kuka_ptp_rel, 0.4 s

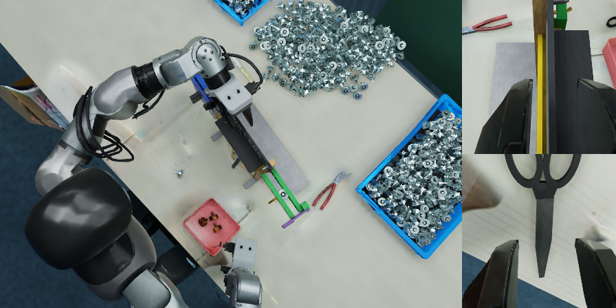R joints -8 -92 11 -37 92 71 -8, 116 -249 49, -1 0 -100, 55 -83 -1, 30. L joints -113 34 -72 53 -51 21 -86, 344 -19 264, -14 -78 -61, -98 18 -1, 24. Camera 201 -133 1013, 11 12 -99, 72 -69 0

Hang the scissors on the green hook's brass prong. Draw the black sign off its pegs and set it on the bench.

R: PTP_REL {A1 -1.17, A2 2.42, A3 2.08, A4 0.69, A5 -1.97, A6 0.60, A7 -0.45}
R: GRIP(30.0)
L: PTP_REL {A1 0.67, A2 0.03, A3 -0.05, A4 -0.47, A5 -0.03, A6 -0.36, A7 0.67}
L: GRIP(23.5)
